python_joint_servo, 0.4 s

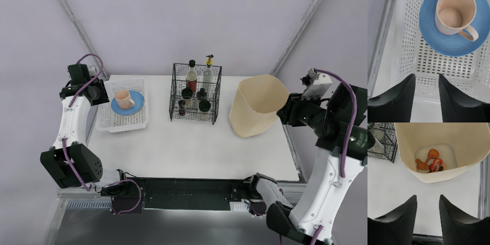R joints -21 56 90 -71 -22 -15, 210 -330 363, 84 8 -53, 9 -100 0, 28. L joints 15 82 78 -42 -1 -2, 361 408 229, 66 21 -72, 31 -95 0, 30. Camera -123 10 837, 51 2 -86, 2 -100 -1
right.servo_j([-0.369, 0.975, 1.572, -1.231, -0.387, -0.268])
right.gripper.move(0.028)
left.servo_j([0.268, 1.435, 1.368, -0.740, -0.016, -0.034])
left.gripper.move(0.030)

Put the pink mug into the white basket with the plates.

left.servo_j([0.597, 1.157, 1.305, -0.864, 0.558, 0.423])
